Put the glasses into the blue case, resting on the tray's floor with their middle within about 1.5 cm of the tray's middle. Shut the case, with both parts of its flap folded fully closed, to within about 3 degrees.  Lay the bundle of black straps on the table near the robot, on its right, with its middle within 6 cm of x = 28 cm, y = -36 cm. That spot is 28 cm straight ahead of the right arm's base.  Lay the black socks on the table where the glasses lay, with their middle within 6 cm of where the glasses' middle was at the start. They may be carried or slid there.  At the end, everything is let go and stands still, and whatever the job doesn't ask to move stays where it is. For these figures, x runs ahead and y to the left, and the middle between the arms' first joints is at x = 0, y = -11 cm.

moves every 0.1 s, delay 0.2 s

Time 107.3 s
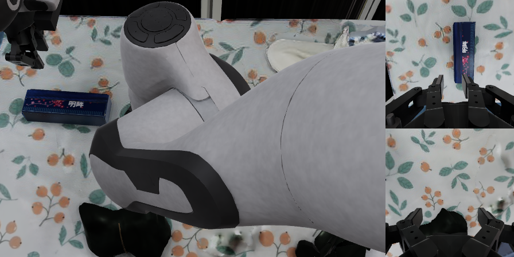C562 R488681331500600500586500449084e541549252 L429674378502600505491505401029e435553273

L497495494
L498499498
L499502501
L500503503
L500503504
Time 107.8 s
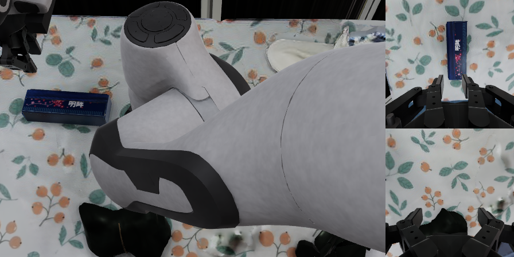C562 R488680331500600500586500449084e541549252 L428671374501600504491504400029e434551269

L501503504
L501503504
L501503504
L500503504
L499503504
L499502504
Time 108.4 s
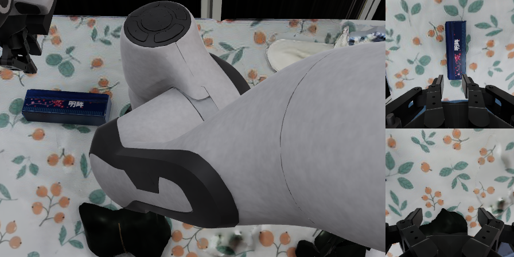C562 R488681331500600500586500449084e541549253 L428671374501600504490504401029e434551269

L499501504
L500500504
L500499503
hold
hold
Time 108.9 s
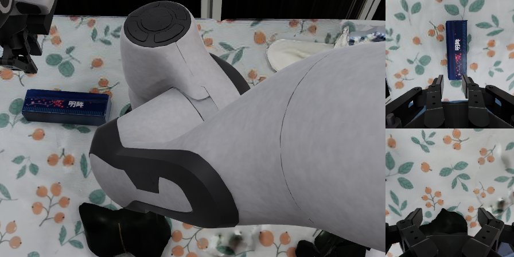C562 R488681331500600500586500449084e541549253 L428672375501600504491504401029e434551269

hold
hold
hold
hold
hold
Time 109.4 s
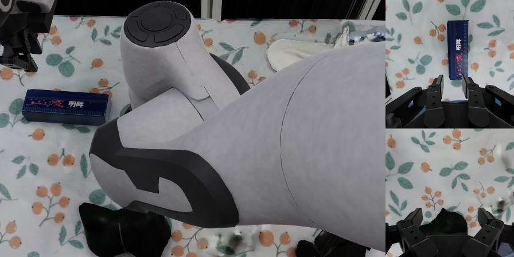C562 R488681331500600500586500449084e541549253 L428672375501600504491504400029e434551270

hold
hold
hold
hold
hold
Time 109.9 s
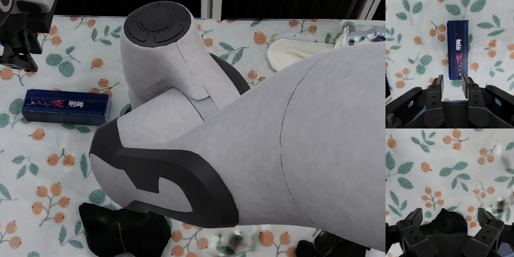C562 R488681331500600500586500449084e541549253 L428672375501600504491504400029e434551270

hold
hold
hold
hold
hold
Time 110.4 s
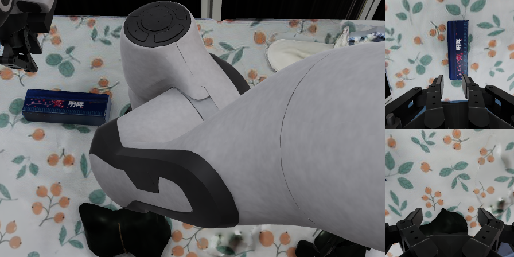C562 R488681331500600500586500449084e541549253 L428672375501600504491504400029e434551270

done
